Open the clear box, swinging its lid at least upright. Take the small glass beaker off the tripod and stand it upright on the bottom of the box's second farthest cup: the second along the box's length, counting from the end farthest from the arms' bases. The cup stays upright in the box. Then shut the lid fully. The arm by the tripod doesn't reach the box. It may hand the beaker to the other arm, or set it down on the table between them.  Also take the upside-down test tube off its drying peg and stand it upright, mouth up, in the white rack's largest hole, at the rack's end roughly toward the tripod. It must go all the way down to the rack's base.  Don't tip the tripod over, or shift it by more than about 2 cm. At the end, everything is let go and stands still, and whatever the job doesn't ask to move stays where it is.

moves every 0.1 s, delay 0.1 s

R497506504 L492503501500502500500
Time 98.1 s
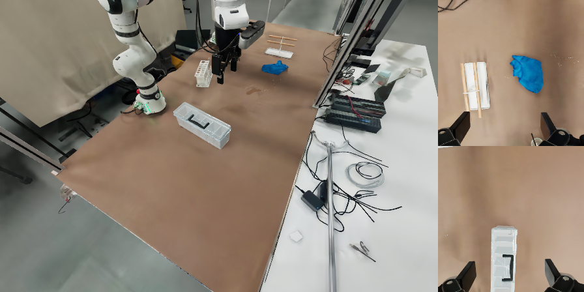C555 R506600387501600496448497415089e413552460 L625606614502600496447498415088e530548692

R494512507 L485506503501503500500
R487525516500501500495 L467512506501507500500
R482533522500502500495 L455515508501510500500
R477544529500502499493 L443520511501512500495
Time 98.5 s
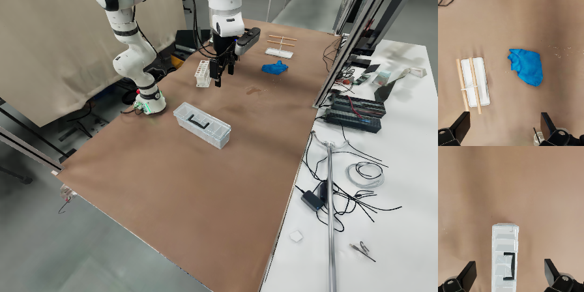C555 R502607391500600497447497415086e408550464 L616609615501600497440499420088e524546695

R476548531 L440522511501513500495
R474550532500502499495 L439524512502513500494
R475549532 L439524511502513500500
R475548531500502499495 L439523511501513501500
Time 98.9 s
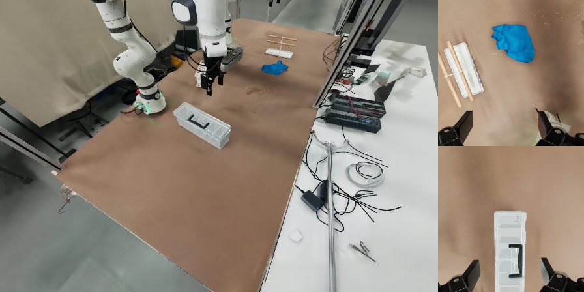C555 R492627404500600498445499416079e394546472 L591618620500600501426501433082e508544706

R475548531 L439523511501513501500
R475548530500502499495 L440523512501513500500
R476548530 L439523511501513500500
R479548527501502499500 L439522511501513501495
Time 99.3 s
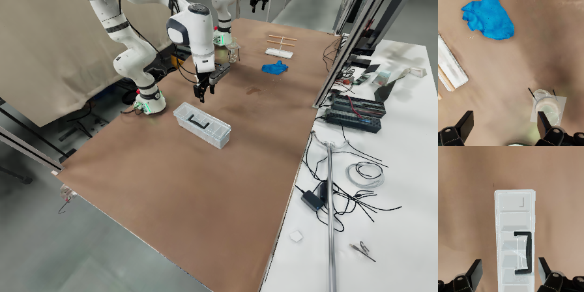C555 R482648417500600499443499418074e385545478 L565627624499600503414501449081e494546717

R482547525 L440522511502513501495
R488541516 L444524510502513500495
R493536511 L447526510501512500500
R498524504 L461532508500509501500
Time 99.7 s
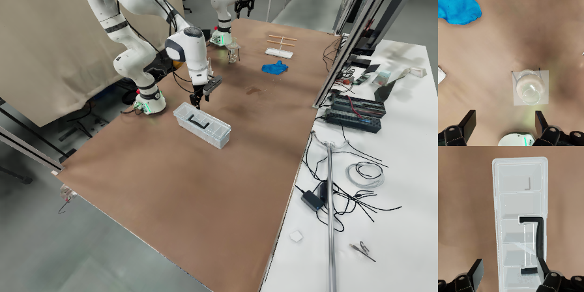C555 R475666426501600500442500418073e383545480 L540637628499600507405502467076e486550728

R500517501 L472536506500506501500
R501506500 L486538502
L492536500
L498527500
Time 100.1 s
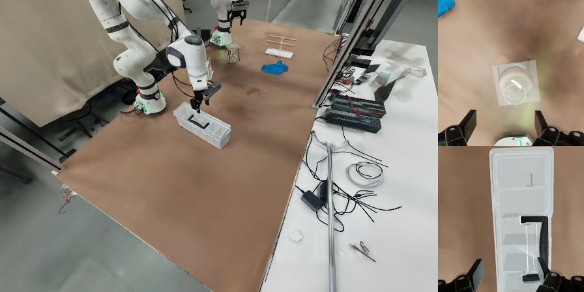C555 R474672426501600500442500418073e385545479 L530651631499600508403501475075e485552732

L499518499
L499506499
L499502499
hold
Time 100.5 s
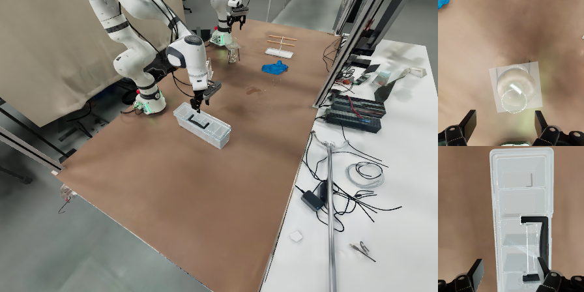C555 R474672426501600500442501418073e385545478 L529658631499600507403501474075e486551730

hold
R500504500
R499509501
R498519502
R498526502500501500500
R498528501
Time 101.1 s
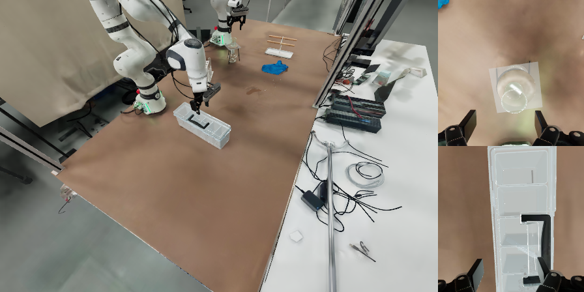C555 R473677427501600500442501419073e387545478 L529658631499600507403501474075e486551730

R499526501
R500521501
R501518500
R501511499
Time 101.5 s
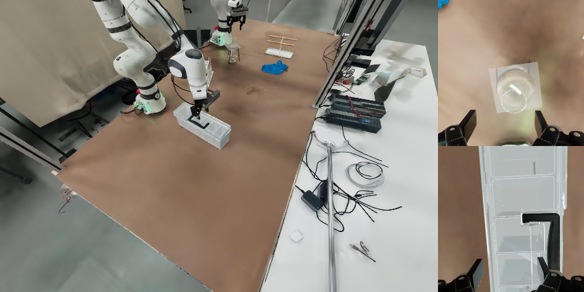C555 R472687428501600500441501419073e393546474 L529658631499600507403501474075e486551730

R501507499
R501502500
hold
R501501500500500500468
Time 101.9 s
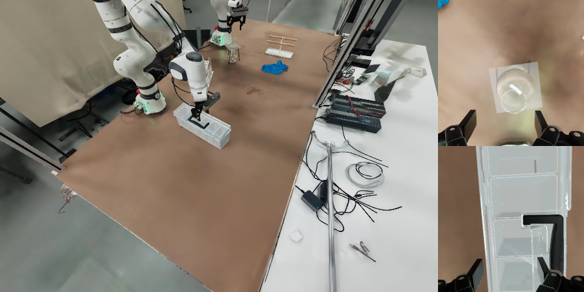C555 R473689428501600500441501419073e395546473 L529658631499600507403501474075e486551730

R500502499500500500468
R500502499500500500470
R500502500500500500479
R500502500500500500479
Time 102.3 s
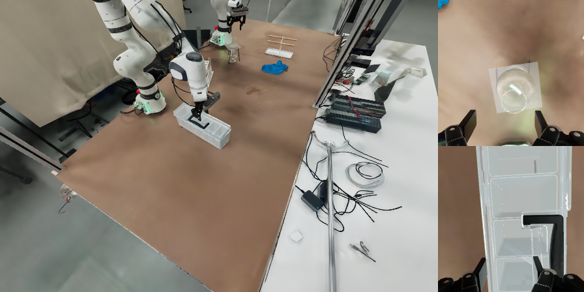C555 R473689428501600500441501419062e395546473 L529658631499600507403501474075e486551730

R500502500500500500479
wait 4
R500499499503500498490 L499503501
R500497499506500496490 L498507501
R499493498510500493490 L496515502
R499491498512500491490 L495521502
R498489497515500489490 L494525502
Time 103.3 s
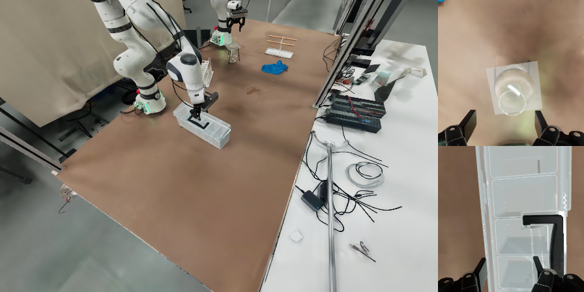C555 R472687427508599509441512420062e393546473 L528662631499600507403501474075e487550729

R497488496516500488490 L495525502
R497488495517499487490 L497522501
R496489494517499488490 L498520501
R496490494516499488490 L499517501
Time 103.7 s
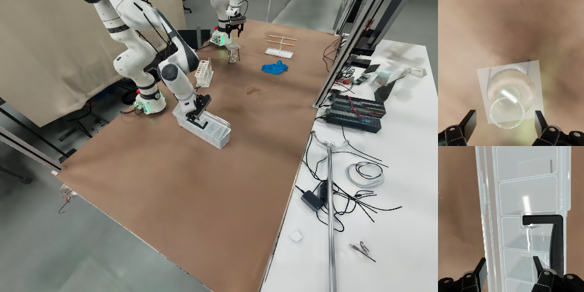C555 R471681425525592531446540426062e390546471 L526672632499600507403501474075e489549726

R496491494515499489490 L499515501
R498496497509500493490 L500508500
R500499499503499498490 L500504499
R501502501500499500514
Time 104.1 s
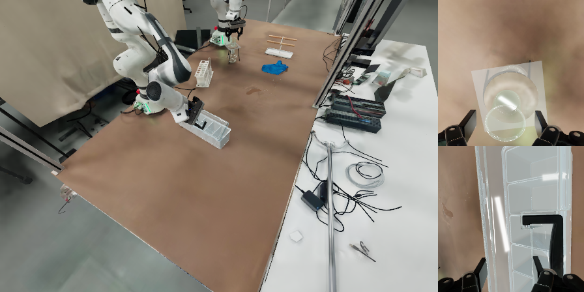C555 R469678423536581547452559435061e392546466 L526677633499600507403501474075e491548723

R501501501500500500511
R501501500501500499511 L500500500500500500460
R501500500501500499505 L500500500500500500460
R501501500494500505506 L500500500500500500460
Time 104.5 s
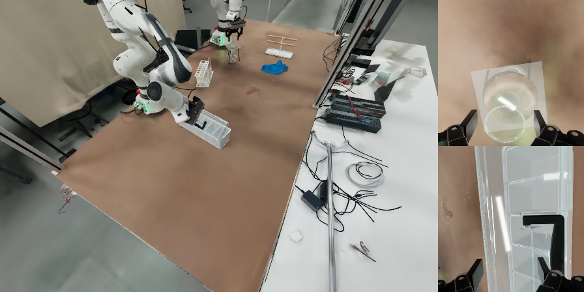C555 R469678423536581547452559435073e392546467 L526677632499600507403501474068e491548722

R501502502487500510506 L500500500500500500460
R502502504483500512512 L500501500500500500468
R499502504485500511507 L500501500500500500473
R495504498486501512509 L500501501500500500473
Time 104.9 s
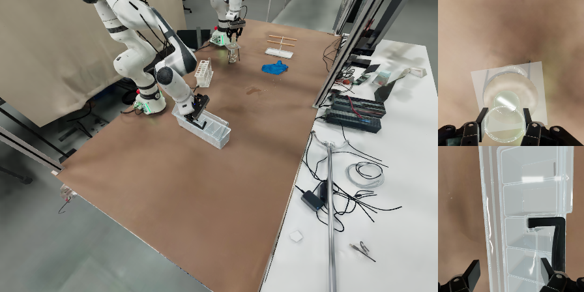C555 R471679424525592531447540426083e389546471 L526677632499600507403501474047e491548722

R497503498485501512500 L500501501500500500473
R497503499484500512500
R496503498485500512500
R493503493488501509500
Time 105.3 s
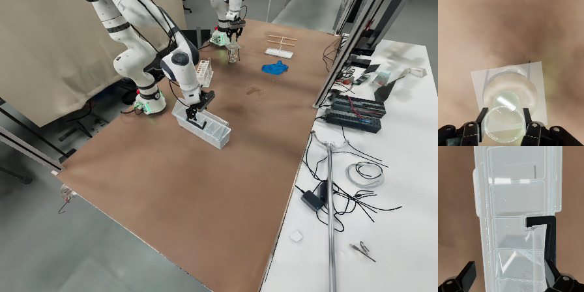C555 R470681424509599510442514419089e388545474 L526677632499600507403501474047e491548722

R490502487491501507500
R487495484496501503500
R489487486 Le495501498
R486480482 Le495501498
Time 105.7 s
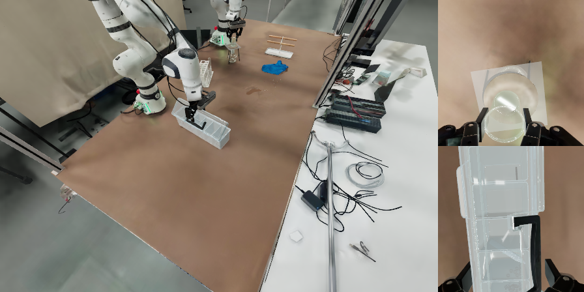C555 R467680419501600500441501419089e388545476 L526677632499600507403501474047e490548722

R481479478
R479483475
R479488476
R479493475
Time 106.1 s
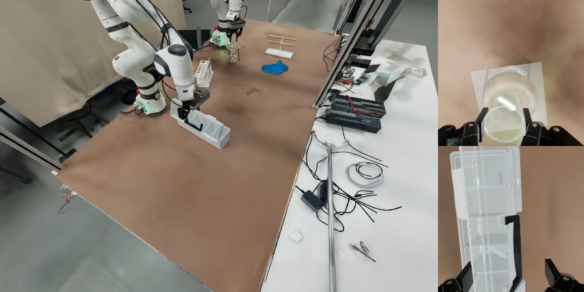C555 R460673410502600500441501419089e383545478 L526677632499600507403501474047e489548722

R478496474
R479500474
R480504474
R484507479
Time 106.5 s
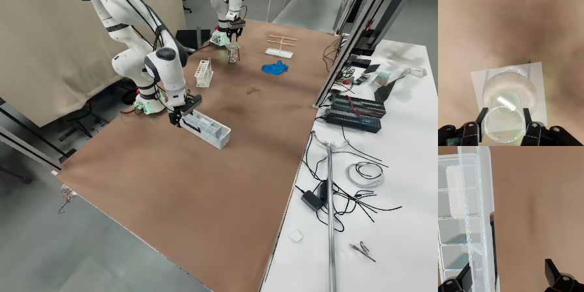C555 R452672400502600500441501419089e382545476 L526677632499600507403501474047e489548722

R487507483
R495495494
R500484500
R506467510
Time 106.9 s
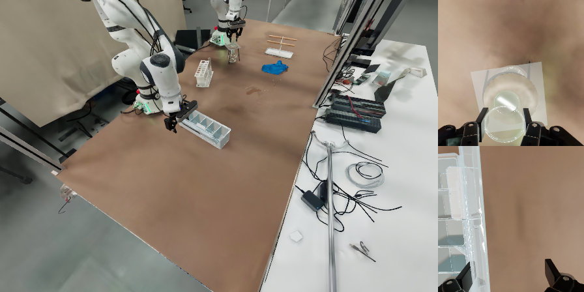C555 R449672394502600500441501419089e383545475 L526677632499600507403501474047e489548722

R510459517
R512464520
R510475518
R504491509
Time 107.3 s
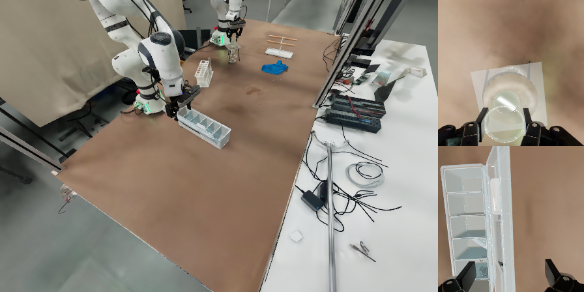C555 R453658401502600500441501419089e376546481 L526677632499600507403501474047e489548722

R501497502
R498501499
hold
hold
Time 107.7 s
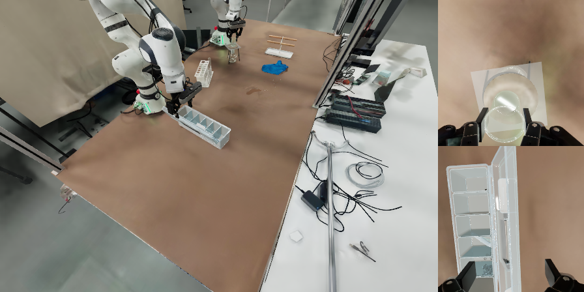C555 R454656402502600500441501419089e375546483 L526677632499600507403501474047e489548722

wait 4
R501500508 L500497501
R502500516500499501500 L500492501
R504499536500497500493 L501482499
R506498549499496500493 L502473497
R507499561499496500490 L504473487
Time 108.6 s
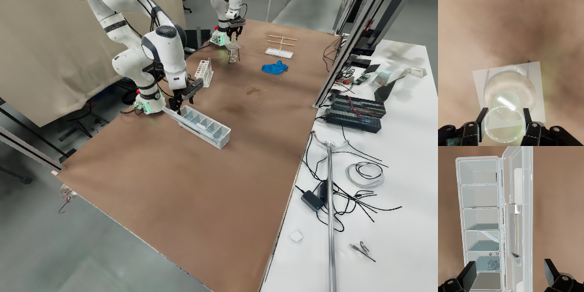C555 R455656412501600500444501417085e372546486 L526673632499600507403501474047e489548723

R508499564499496500500 L507478477
R508500565500496500493 L512488458
R507499565500496500500 L515495447
R508500565500495500493 L516501436
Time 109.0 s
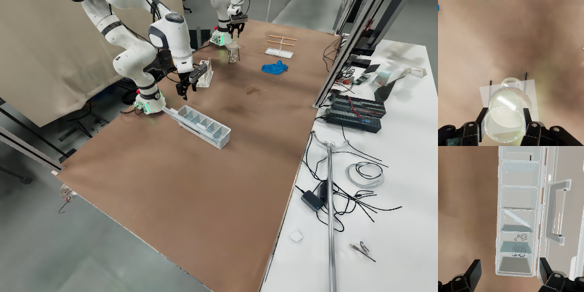C555 R459656438501600500450500414076e360550494 L529666620499600506403500474047e493547716

R509499565500495500500 L517502434
R508500565500496500493 L517501433
R507499564500496500500 L518501434
R507500564500496500494 L518501435
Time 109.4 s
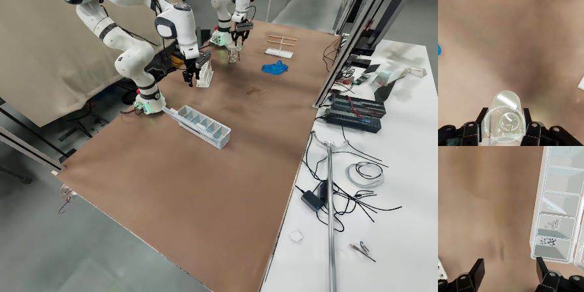C555 R462656466501600500457500410069e352554495 L535668592498600506403500475047e511546691

R508500564500496500500 L519500435
R509500565500496500494 L519501435
R510499565500496500500 L518502436
R510500564500495500492 L516509442
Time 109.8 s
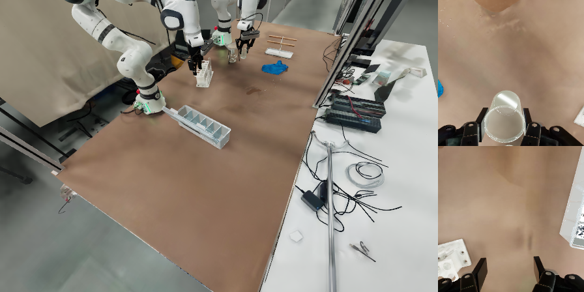C555 R465656493501600500463501407062e350554493 L542670565498600506403499475047e528555670

R510500564500495500500 L516514447
R510500565500496500493 L514525458
R510500564499496500500 L513532466
R510500564499496500494 L510541476
